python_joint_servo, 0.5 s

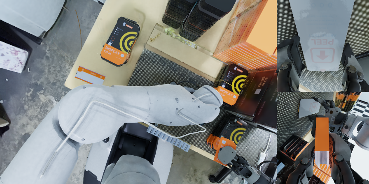R joints -58 16 7 -124 -148 31 -12, 216 -238 165, 36 80 -48, 0 52 85, 14. L joints 12 -98 21 -61 37 -41 -53, 345 -76 14, 0 0 -100, -84 54 -1, 63. Camera 337 107 708, -2 -1 -100, 30 -95 0
right.servo_j([-1.013, 0.271, 0.129, -2.167, -2.589, 0.539, -0.204])
right.gripper.move(0.014)
left.servo_j([0.205, -1.716, 0.374, -1.068, 0.652, -0.723, -0.920])
left.gripper.move(0.063)

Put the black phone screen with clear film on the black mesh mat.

right.gripper.move(0.010)
left.servo_j([0.205, -1.722, 0.375, -1.059, 0.652, -0.724, -0.917])
left.gripper.move(0.090)
